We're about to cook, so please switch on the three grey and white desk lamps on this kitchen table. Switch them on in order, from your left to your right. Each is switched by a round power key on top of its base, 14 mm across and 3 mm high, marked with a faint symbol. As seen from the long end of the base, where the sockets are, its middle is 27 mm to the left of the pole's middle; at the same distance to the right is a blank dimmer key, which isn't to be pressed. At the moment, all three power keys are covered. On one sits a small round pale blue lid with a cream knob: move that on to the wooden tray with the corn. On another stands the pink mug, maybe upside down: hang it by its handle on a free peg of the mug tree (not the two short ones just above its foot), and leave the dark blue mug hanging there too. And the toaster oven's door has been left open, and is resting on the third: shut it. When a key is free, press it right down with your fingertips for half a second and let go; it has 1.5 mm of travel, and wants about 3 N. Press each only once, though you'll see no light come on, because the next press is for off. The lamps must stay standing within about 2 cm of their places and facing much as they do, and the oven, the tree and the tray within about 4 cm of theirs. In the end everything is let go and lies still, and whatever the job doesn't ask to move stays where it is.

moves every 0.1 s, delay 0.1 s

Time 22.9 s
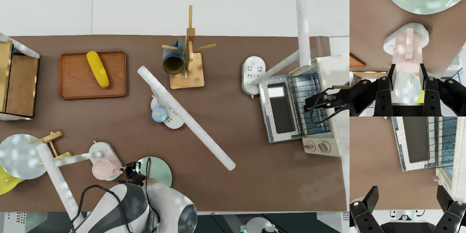C584 R610643268500599485600500499087e603582160 L453678215438577512485504401040e408580138

L498514502498504503500
L498513503499503503500
L497512503499503502500
L497513503499503502500
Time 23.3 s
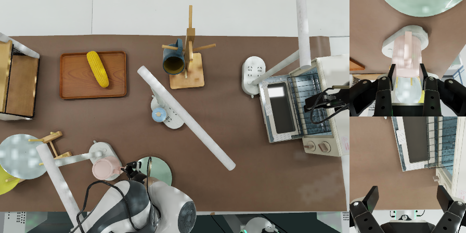C584 R610643268500599485600500499087e603582160 L453681215437577512484502401040e409580139

L496513504499503502500
L496510504500503502500
L497508504500502502500
L498505504
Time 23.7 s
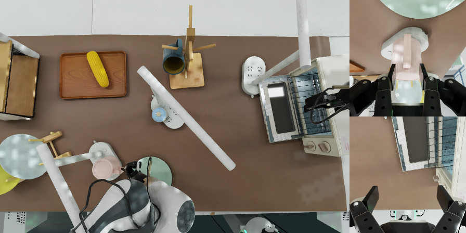C584 R610643268500599485600500499087e603582160 L452683214437577512483501402040e409580140

L499504505
L499504505
L499504505
L499504504
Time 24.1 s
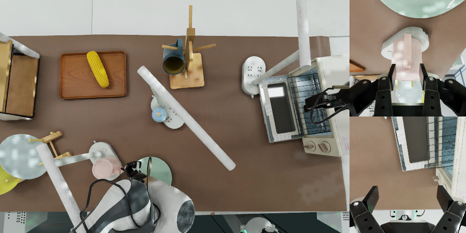C584 R610643268500599485600500499087e603582160 L452684215437576512482501402040e409580140

L500504502
L500502501
hold
hold
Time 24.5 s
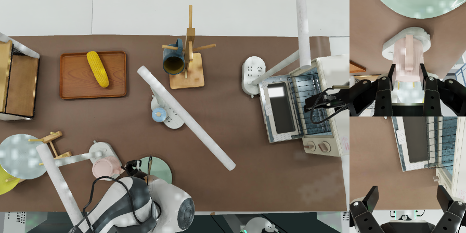C584 R610643268500599485600500499087e603582160 L451685215436576513481501402040e410580141

L501498500
L501498500
L501498500
hold
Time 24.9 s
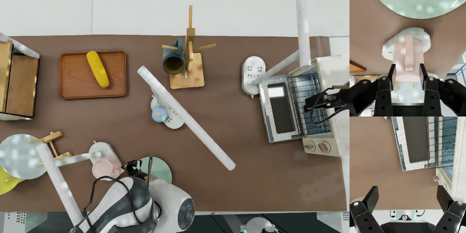C584 R610643268500599485600500499087e603582160 L452685216436576513481501402040e410580141

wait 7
L495504499
L492508500500501500500
L492508500
L490511499
L490512499
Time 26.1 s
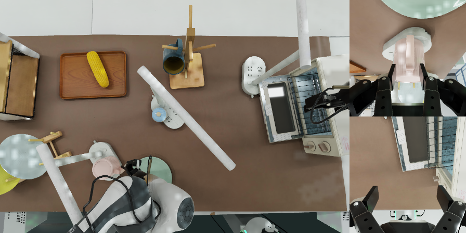C584 R610643268500599485600500499087e603582160 L451685216436576513481501402040e410580141

L489512499
L490510499
L490509499500502500500
L490509500
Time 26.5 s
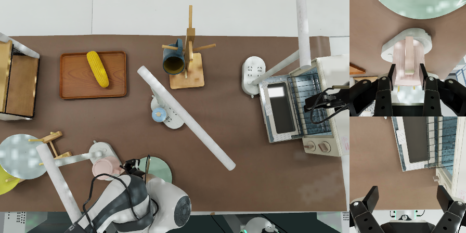C584 R610643268500599485600500499087e603582160 L449688216436576513481500402040e410580142

L489510500
L491508499
L492505499
L494503499
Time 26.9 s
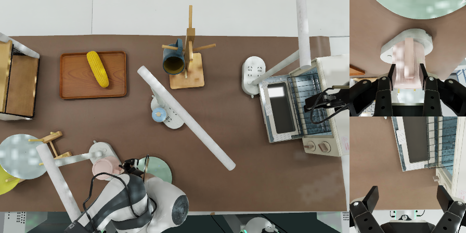C584 R610643268500599485600500499087e603582160 L448690216436576513480500402040e409580142

L495502500
L495502500
L495502500
L494502499
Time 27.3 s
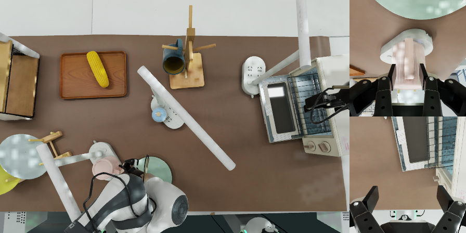C584 R610643268500599485600500499087e603582160 L448690216436576513480500402040e409580142

L495500499
L496499500
L498498500
hold
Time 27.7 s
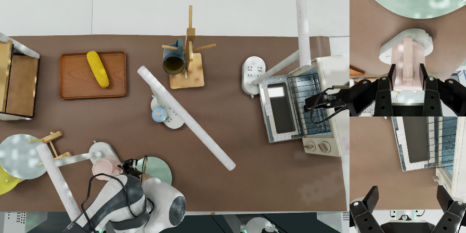C584 R610643268500599485600500499087e603582160 L446691216436576514480501402040e409580141

hold
hold
hold
hold
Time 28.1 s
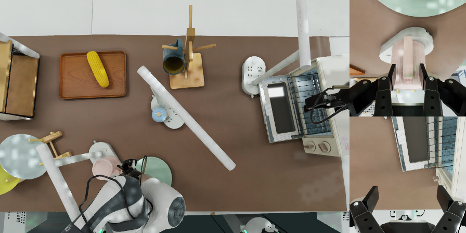C584 R610643268500599485600500499087e603582160 L446690216436576514479501402040e408580140

L501501500499500500460
L501501500499500500460
L501501500499500500460
L501501500499499500476
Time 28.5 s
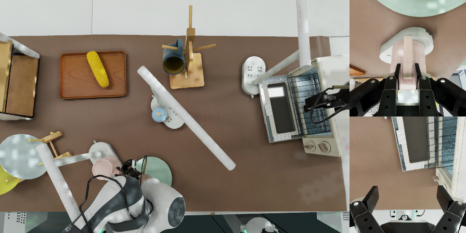C584 R610643268500599485600500499087e603582160 L446690216436576514479501402020e408580140

L501501500499499500485
L501501500499499500485
L501501500499499500485
hold
L502501499
L502501499
L502501499
L502501499
L502501499
L502500499
L502500499
L502498499
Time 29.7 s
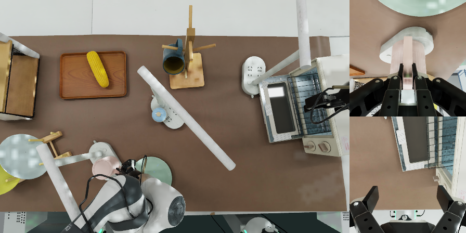C584 R610643268500599485600500499087e603582160 L446690216436576514479500402015e409580140

L501496499
L501490498
L501485497
L501482496
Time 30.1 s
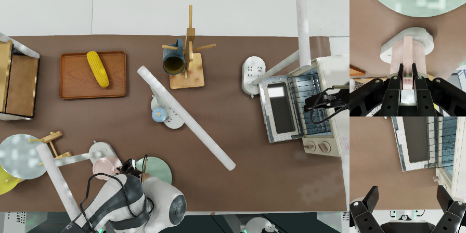C584 R610643268500599485600500499087e603582160 L447690216436576513480500402015e409580141

L501480496
L500484495
L498487495
L497490494
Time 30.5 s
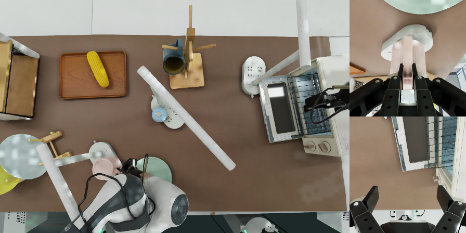C584 R610643268500599485600500499087e603582160 L448687217436576512480499402015e409580141

L496492494
L496492494
L496492494
L497492495
L497493496
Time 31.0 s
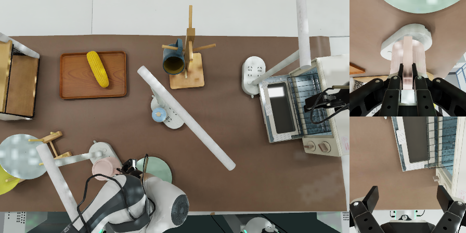C584 R610643268500599485600500499087e603582160 L448686216436576512480499402015e409580140

L497496497
L497500497
L497503498
L499504499
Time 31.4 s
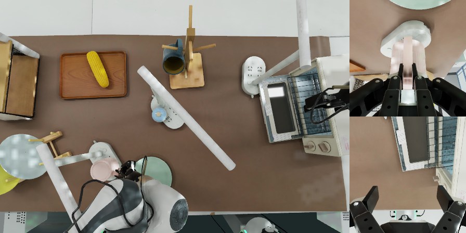C584 R610643268500599485600500499087e603582160 L447684216436576513480500402015e408580138

L500503501
L502502502
L502501502
L502501502
L502501502
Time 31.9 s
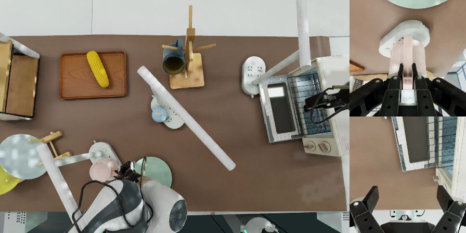C584 R610643268500599485600500499087e603582160 L446684215436576513480499402015e407579138

L501501502
hold
hold
hold
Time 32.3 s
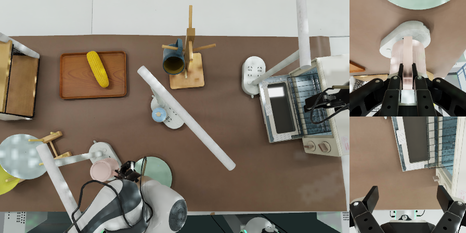C584 R610643268500599485600500499087e603582160 L447684215436576513480500402015e407579137

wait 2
L504493498
L506485497500500499490
L514472498500497495490
L519460500500495490490
L524451506500492485490
L526447512500490481490
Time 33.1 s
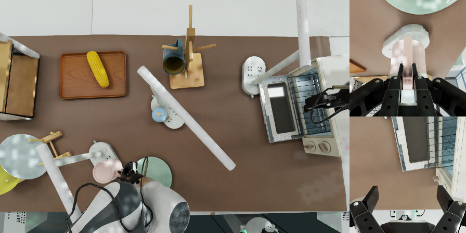C584 R610643268500599485600500499087e603582160 L452679215441580512483502402015e406579136

L526448516499488479490
L525451519498487478490
L524454522498487478490
L523455525498487478490
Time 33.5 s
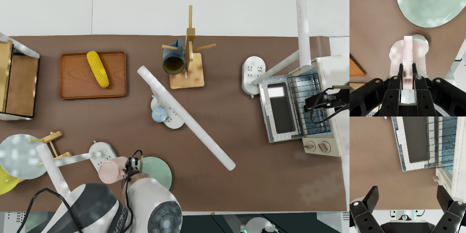C584 R610643268500599485600500499087e603582160 L460665220460592506495505400015e403579133

L523454527498487478490
L524453529498487478490
L524450532499487477490
L524448534499487477490
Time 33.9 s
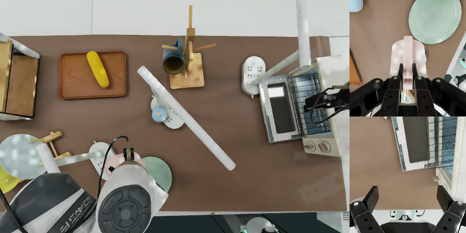C584 R610643268500599485600500499087e603582160 L468651227483598501510503401015e402579134

L525444536499487477490
L525442538498487478490
L527439540497487479490
L528438542497488480490
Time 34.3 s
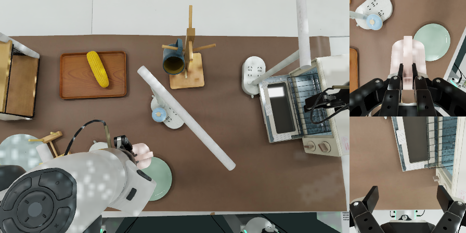C584 R610643268500599485600500499087e603582160 L474633235508600501523500403015e401579136

L529438541496488481490
L529438541495489482490
L529440539495490483490
L529442538495491484490
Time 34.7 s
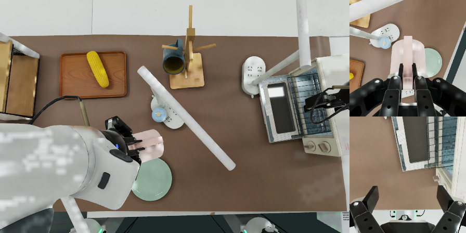C584 R610643268500599485600500499087e603582160 L481613245529596503532493405015e403579143

L528450536496493486490
L528457535496494487490
L528466535496494488490
L529472536496495489490
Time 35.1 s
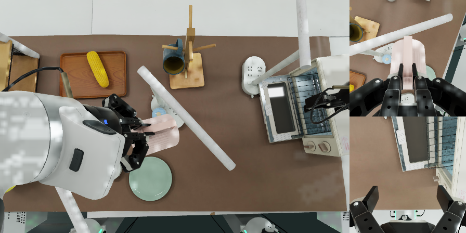C584 R610643268500599485600500499087e603582160 L489597253543590505536488407015e406581153

L531482539497495489490
L533490541497496490490
L535499543497496490490
L538504544498496490490
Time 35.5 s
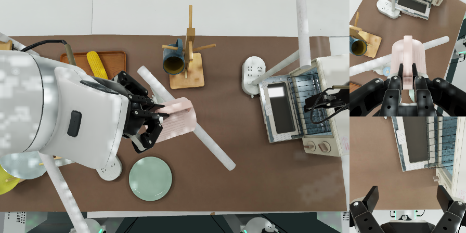C584 R610643268500599485600500499087e603582160 L497591261552585506537484409015e410585162

L539510544499495489490
L538513543499495489490
L535518541498495490490
L532520539498496491490
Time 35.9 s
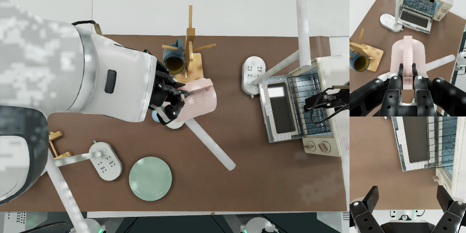C584 R610643268500599485600500499087e603582160 L507594272559580509538482409015e414589171

L527526536498496491490
L523531534498496491490
L515538529498497493490
L508544524498498494490
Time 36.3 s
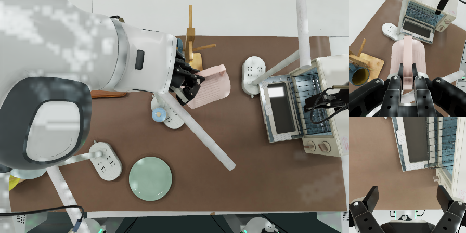C584 R610643268500599485600500499087e603582160 L515601281565576510539479411015e417593176

L500548518498499495490
L493549514498499495490
L483549512498499496490
L477544509498499497490
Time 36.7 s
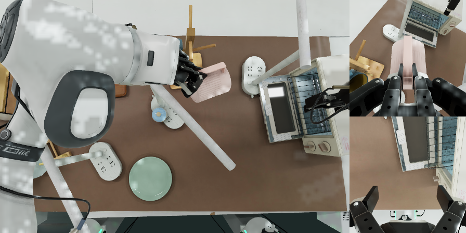C584 R610643268500599485600500499087e603582160 L518614287568573510539476411015e417593177

L477532504498499498490
L477523503
L479517503
L480515504
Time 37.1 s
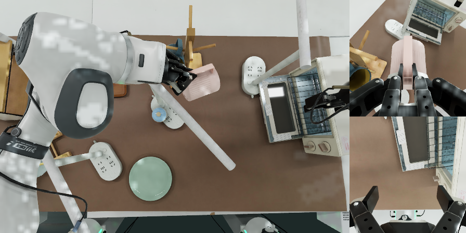C584 R610643268500599485600500499087e603582160 L514623290569572510540474412015e415593176

L482514505499499498490
L485512505
L487510505
L488508506
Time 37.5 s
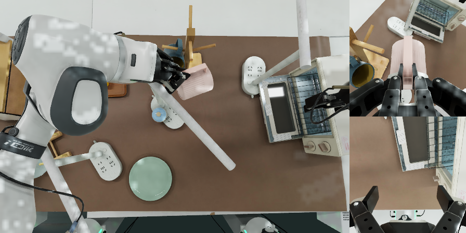C584 R610643268500599485600500499087e603582160 L510626291569572510540474412015e414592176

L489507506500499497490
L489507508
L489508508
L490507506
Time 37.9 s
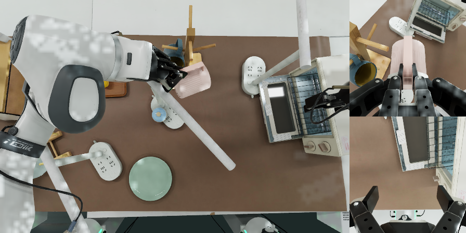C584 R610643268500599485600500499087e603582160 L508628293569571511541474413015e413592176

L493506504
L495505503
L495504503
L495504503
L495504503
